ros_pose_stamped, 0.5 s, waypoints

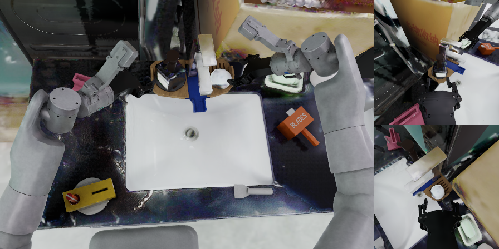R 590 -278 269, 32 46 -83, 83 -55 2, 71. L 562 -7 290, 60 -64 -48, -74 -67 -2, 55. Camera 161 -5 1012, 34 -14 -93, -7 -99 13
right_pose: {position: {x: 0.5901, y: -0.2784, z: 0.2691}, orientation: {x: -0.842, y: -0.453, z: -0.263, w: 0.132}}
right_gripper: {position: 0.0706}
left_pose: {position: {x: 0.5624, y: -0.0069, z: 0.2904}, orientation: {x: 0.786, y: -0.351, z: 0.468, w: 0.199}}
left_gripper: {position: 0.0549}

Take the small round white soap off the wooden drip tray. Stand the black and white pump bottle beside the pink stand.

right_pose: {position: {x: 0.6099, y: -0.2623, z: 0.2340}, orientation: {x: -0.838, y: -0.476, z: -0.232, w: 0.132}}
left_pose: {position: {x: 0.5801, y: -0.0397, z: 0.2744}, orientation: {x: 0.783, y: -0.369, z: 0.453, w: 0.212}}
left_gripper: {position: 0.0495}
